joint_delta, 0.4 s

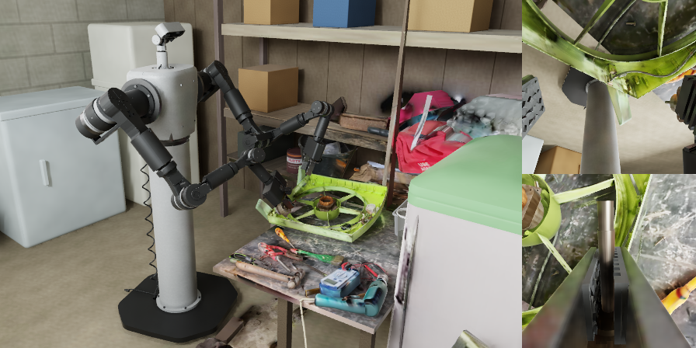R joints -54 96 33 -82 6 73 60, 528 63 138, 56 29 -77, 11 -95 -29, 7. L joints -129 -105 99 -81 -14 132 -55, 538 279 224, -26 -21 -94, 51 -86 5, 80. Camera 1031 -1677 936, -32 88 -34, 94 34 0

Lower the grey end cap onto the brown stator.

R507494472510489423464493 L481497501542470472434500
